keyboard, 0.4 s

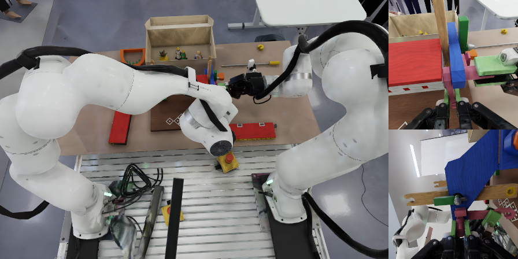R 100 761 547, -100 -3 -5, -3 100 -4, 17. L 56 828 542, -5 52 85, 100 -1 6, 9. Camera 939, -1 90 43, 100 1 0

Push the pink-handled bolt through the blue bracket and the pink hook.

R> r1 z11 L> z14
